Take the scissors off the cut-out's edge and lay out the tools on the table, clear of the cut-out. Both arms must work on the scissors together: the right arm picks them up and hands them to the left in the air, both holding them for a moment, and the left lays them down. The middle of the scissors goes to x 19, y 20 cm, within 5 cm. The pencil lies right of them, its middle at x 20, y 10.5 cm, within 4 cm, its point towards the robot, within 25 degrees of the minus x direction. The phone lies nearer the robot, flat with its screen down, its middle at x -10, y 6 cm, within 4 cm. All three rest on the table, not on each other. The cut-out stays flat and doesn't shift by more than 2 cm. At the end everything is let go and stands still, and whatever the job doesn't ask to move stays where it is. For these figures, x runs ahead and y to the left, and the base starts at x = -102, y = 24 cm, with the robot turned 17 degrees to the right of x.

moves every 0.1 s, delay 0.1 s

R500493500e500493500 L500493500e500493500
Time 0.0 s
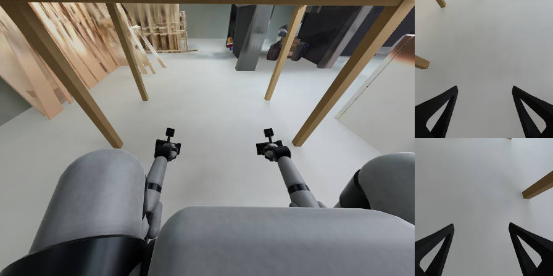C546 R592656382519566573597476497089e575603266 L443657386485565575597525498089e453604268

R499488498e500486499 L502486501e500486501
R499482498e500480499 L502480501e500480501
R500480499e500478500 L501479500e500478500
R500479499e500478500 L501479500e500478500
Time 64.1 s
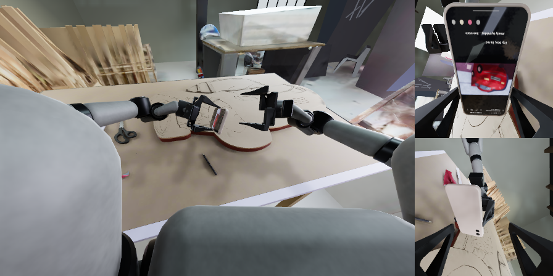C546 R527564346400500500500418557088e617555276 L511577350597524499480580444079e424539286

L515481504499499481490
L512482504500500484490
L507486503500500489490
L505488502500500493490
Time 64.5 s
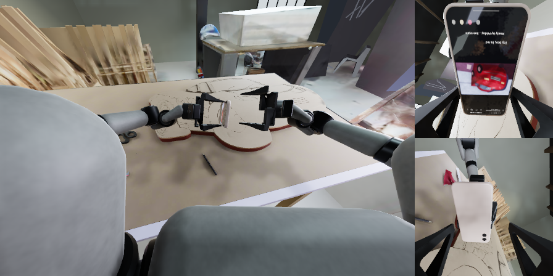C546 R527564346400500500500418557088e617555276 L516574351600505500495581442079e425546289

L502490501501500496490
L501490502501500497490
L500491501
L500492500
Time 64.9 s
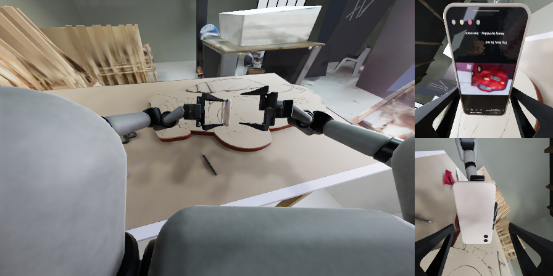C546 R527564346400500500500418557088e617555276 L517573351600502500498581442079e426547289

L500492500
L500492500
L499494501
L500496501
L500497500
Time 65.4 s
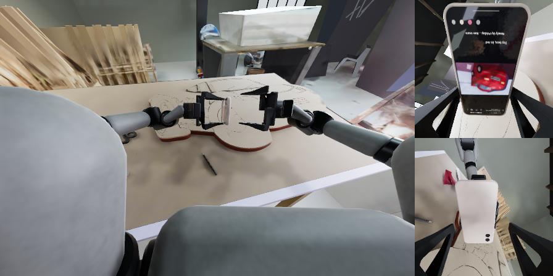C546 R527564346400500500500418557088e617556276 L517571351600501500499582442079e426547289

L500498500
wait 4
R489502499500502500500
R481504498
R479504497501501500500
R482503499
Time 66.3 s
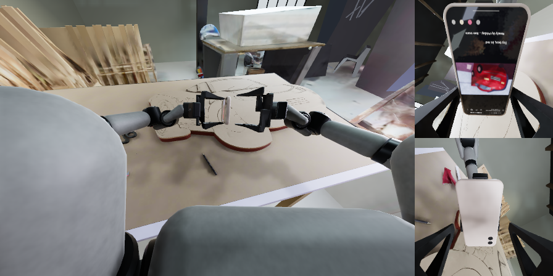C546 R522566346400501503500418557088e616557276 L517571351600500500499582442079e426547289

R483500499
R486499500
R490498500
R491498499
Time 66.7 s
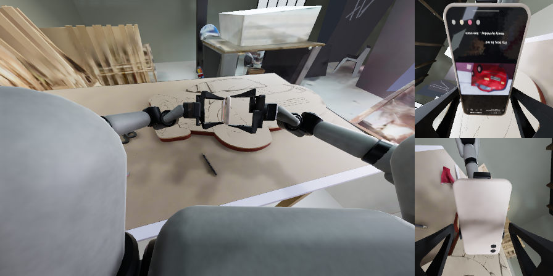C546 R518567346400501503501418557088e615559277 L516571351600500500499582442079e426547289

R491498499
R490498499
R490498500
R491498500
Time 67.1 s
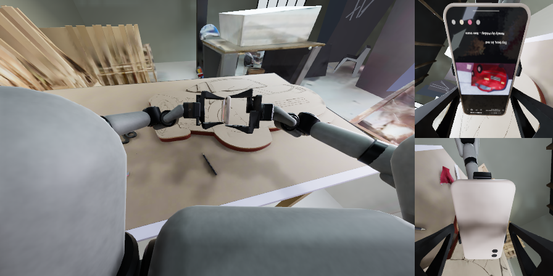C546 R515567346400501503501418557088e614560278 L516571351600500500499582442079e426547289

R494498500
R496498500500501500460
R497498500500501500460
R497499498500500500460
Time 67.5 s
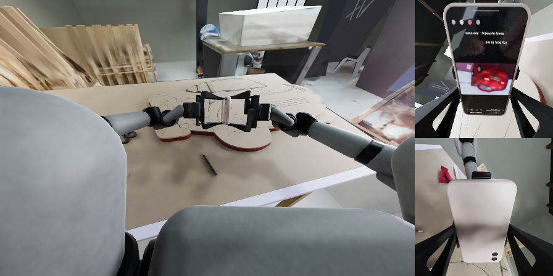C546 R514567346400501504501418557079e614561278 L516571351600501500499582442079e426547289

R498499498500499500460
R498498498500499500460
R498499499
hold
R499499499
R499499499
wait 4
L501499500500500500514
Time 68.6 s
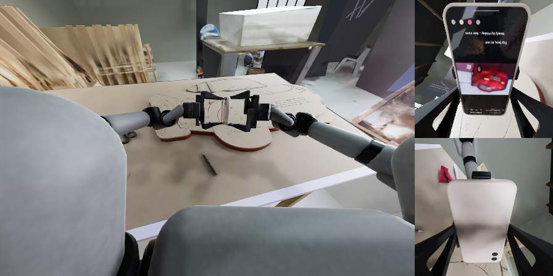C546 R514567346400501504501418557079e614561278 L516571351600501500499582442079e426547289

L501499500500500500512
L501499500500499500511
R500498501
R500498501
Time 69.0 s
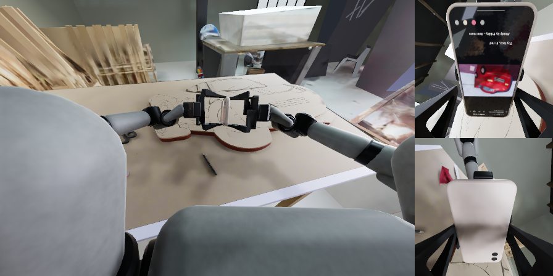C546 R513567346400501503501418558079e614561278 L517571351600500500500582443089e426547289

R500498500
hold
L496501500
R501499500 L493500500
R504499500 L485500500
R507499500 L477500499
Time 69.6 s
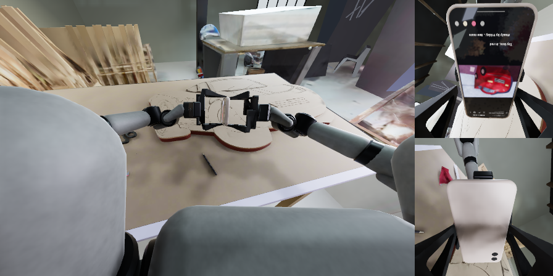C546 R513567346400500503501418558079e614561278 L516570351600500499500582443090e425547289

R505502499501499498490 L469503501500499503500
R503505498502499495490 L466504501500499506500
R495506496505497490490 L465506499501499511500
R490509494506495486490 L466506498501498513500
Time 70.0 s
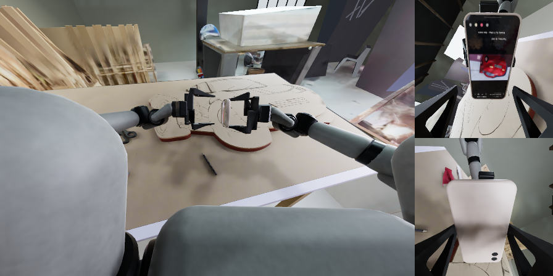C546 R513569344400507500494417555079e614560279 L504570351600505501496582443090e423543285

R481508490507493484490 L465506497501498514500
R474509488508491482490 L465509495500499515500
R471510487509490481490 L464509495500498516500
R471509489510490480490 L464508495501498517500
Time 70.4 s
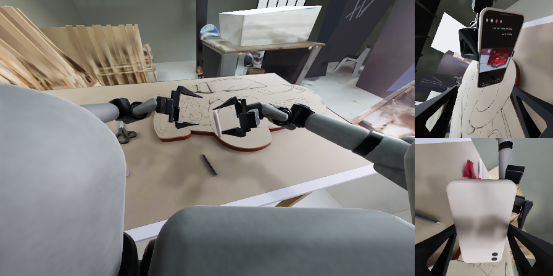C546 R505575340406534491466417544079e611557284 L491572351597524504482581445090e420535280

R471509488510490480490 L464508495501498517500
R470508488510490480490 L465509495500498518500
R470508488510490481490 L463511496500497518500
R470508488510490481490 L462511496500497518500
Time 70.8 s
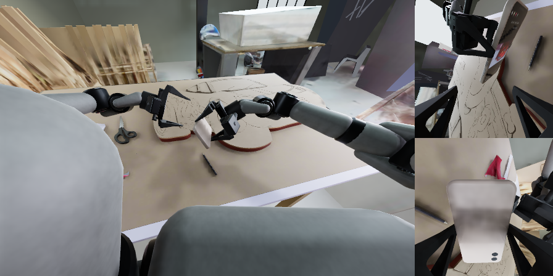C546 R493581335423561485437427527079e604555292 L479573349589544507466577446090e418527274

R470510488510490480490 L462511496500497518500
R470510490510491480490 L463510495500497518500
R471510491510491480490 L462509495500496518500
R470510490510491480490 L462509495500497518500
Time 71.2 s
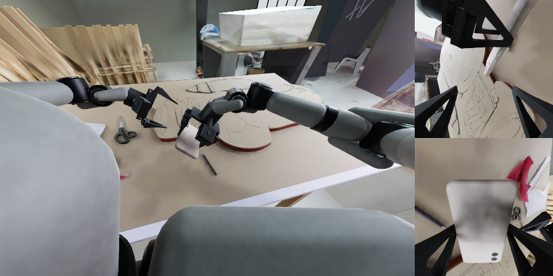C546 R483587330443581484418444511079e593552301 L467576349579561511453570446090e417522269

R469509490510490480490 L463509494500497518500
R469509490510490480490 L464509495500497518500
R471510490509491481490 L462509494500497518500
R471511490509491481490 L464508494500498518500e497494487
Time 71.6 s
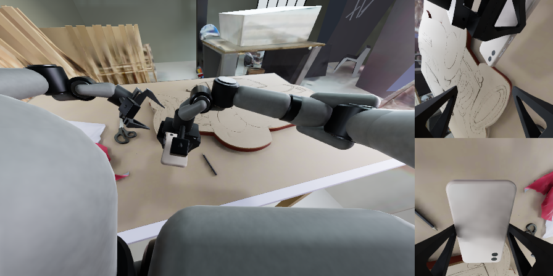C546 R472593325472595490405471493079e575547309 L454578348562577515440559445090e417517264

R475515492508492483490e449474508 L464508493500497517500
R477517493507493486490e452472503 L463507495500497517500
R484520496505496491490 L464510492499497516500
R488522497503498496490 L469507494499498515500
